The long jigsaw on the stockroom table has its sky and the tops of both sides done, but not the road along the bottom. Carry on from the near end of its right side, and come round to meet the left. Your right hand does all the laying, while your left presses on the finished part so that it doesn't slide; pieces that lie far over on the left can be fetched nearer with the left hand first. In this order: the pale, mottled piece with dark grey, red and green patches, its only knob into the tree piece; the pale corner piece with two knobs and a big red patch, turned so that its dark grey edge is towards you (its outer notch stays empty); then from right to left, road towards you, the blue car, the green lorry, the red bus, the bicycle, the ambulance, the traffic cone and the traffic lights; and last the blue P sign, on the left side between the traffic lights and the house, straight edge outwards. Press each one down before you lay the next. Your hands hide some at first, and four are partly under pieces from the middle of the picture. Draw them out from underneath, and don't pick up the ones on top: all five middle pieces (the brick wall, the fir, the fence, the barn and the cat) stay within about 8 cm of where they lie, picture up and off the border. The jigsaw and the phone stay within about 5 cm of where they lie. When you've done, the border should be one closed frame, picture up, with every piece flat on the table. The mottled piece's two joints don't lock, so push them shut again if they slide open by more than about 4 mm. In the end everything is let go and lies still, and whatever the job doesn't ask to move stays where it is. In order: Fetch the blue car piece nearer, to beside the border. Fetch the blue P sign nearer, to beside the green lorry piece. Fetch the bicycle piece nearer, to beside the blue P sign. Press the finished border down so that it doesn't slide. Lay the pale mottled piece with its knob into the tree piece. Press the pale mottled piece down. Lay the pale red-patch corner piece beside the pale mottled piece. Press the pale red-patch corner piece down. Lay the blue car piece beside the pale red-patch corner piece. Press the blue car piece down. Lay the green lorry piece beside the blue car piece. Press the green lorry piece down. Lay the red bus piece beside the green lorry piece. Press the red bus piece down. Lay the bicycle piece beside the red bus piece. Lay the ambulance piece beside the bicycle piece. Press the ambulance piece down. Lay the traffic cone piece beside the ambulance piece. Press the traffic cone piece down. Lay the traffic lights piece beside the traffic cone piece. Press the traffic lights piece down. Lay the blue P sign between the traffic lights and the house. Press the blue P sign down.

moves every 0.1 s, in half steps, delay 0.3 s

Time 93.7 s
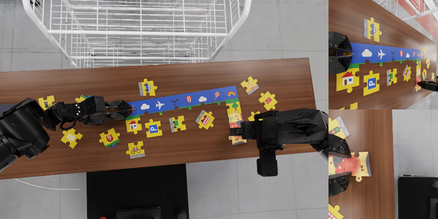C581 R587720259504600501400504495029e622606208 L492720279577563513516500401006e392639211

R431470537500496502516 L493512495
R416480544500496502512 L493512495
R399490556502494500517 L493514495
R393494559502494500512 L493514495
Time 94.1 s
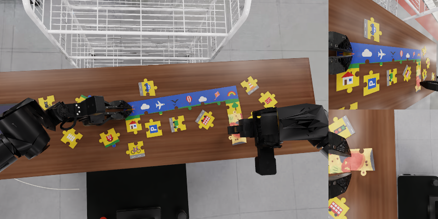C581 R583715261504600500400504494035e620606211 L492720279577563513516500401006e392639211

R385496558500494502517 L493514495
R389498559500496502512e430538567 L493512495
R389498559502496500508e422540564 L493512495
R387500555500496502500 L493510495
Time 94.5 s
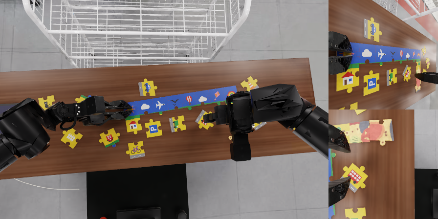C581 R562714271503600500400503491053e611611224 L492720279577562513516500401006e392639211

R387500555 L493510495
R389498559500496500500 L493510495
R389498559500494500500 L493510495
R389496559 L493508495
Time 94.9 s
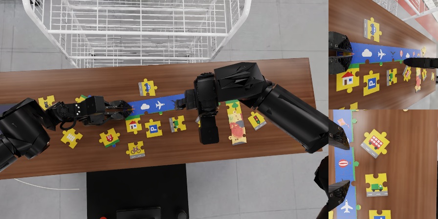C581 R543714281503600500401503488062e598616236 L492720279577562513516500401006e392639211

R399502554500496500500 L493508495
R408510549 L493510495
R433518539e391508511 L493510495
R451522531502498500500 L493512495
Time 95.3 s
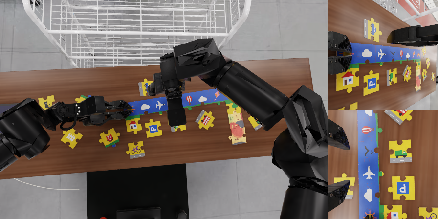C581 R518714294502600500401502485062e572619248 L492720279577563513516500401006e392639211

R477520514 L493512495
R494514503 L493512495
R504508500 L493514495
R500504496 L491514495
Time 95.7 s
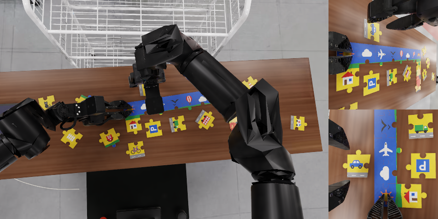C581 R504717301502600501402502482062e552619251 L492720279577563513516500401006e392639211

L491514495
L493514495
L493514495
L493512495
